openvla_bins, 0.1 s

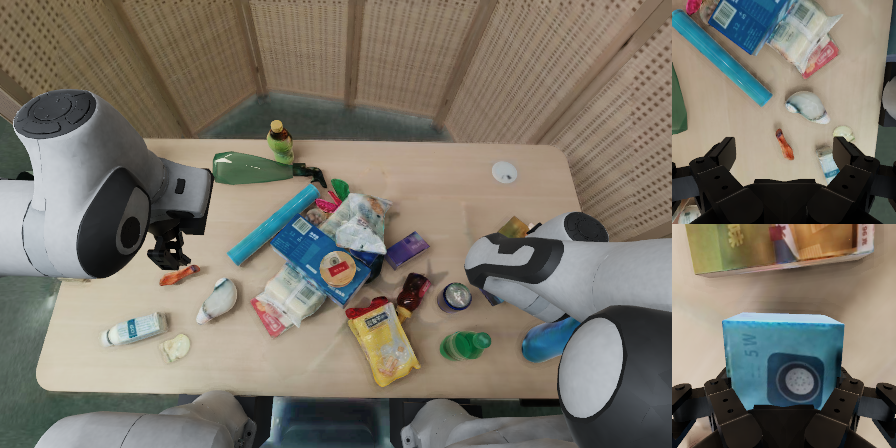R 390 131 869, 1 37 93, 61 73 -29, 70. L -256 20 636, 0 37 93, -4 93 -37, 85. Camera 920, 0 -38 -93

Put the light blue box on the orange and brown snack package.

128 124 121 128 133 141 90 128 128 128 128 128 128 255
